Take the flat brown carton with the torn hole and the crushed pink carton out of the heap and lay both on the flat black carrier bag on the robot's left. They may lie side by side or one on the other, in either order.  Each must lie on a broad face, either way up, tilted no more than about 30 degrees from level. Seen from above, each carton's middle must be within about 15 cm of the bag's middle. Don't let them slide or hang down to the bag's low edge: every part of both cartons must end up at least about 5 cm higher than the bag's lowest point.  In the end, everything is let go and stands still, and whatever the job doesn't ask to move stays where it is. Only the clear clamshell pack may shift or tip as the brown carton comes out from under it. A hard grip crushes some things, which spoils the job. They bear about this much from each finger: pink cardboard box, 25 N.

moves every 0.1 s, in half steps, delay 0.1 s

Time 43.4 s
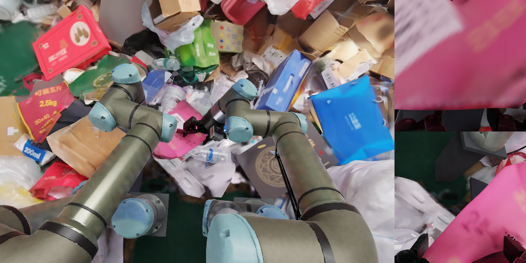C573 R498718309446579472416449517088 L452716309501594465497465406052

R469500500504502502500 L471498503506502500500
R464500501505504503500 L469498503506502500500
R464500501505504503500 L469500503506504500500
R472502500 L476500502
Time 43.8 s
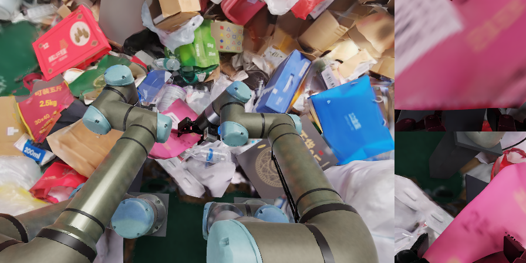C573 R493718309445580475416448517088 L447715310499595468496468405052

R470502499504502502500 L474498504506502500500
R469502500504502502500 L473498505506502500500
R466502500505502503500 L467498504507502502500
R466502500505502503500 L469500503505502503500
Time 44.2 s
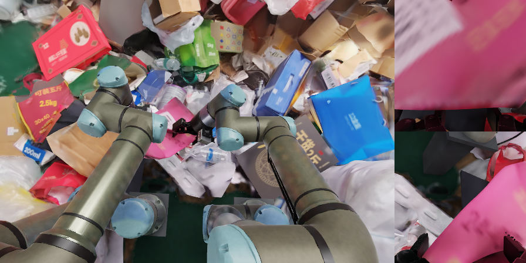C573 R487719309444580478417447517088 L442715311498596471495471404052

R472500500 L476498502
R472502500504502502500 L476498502504502502500
R469500500504502502500 L474498504504502499500
R464502501505502503500 L469498503507502499500
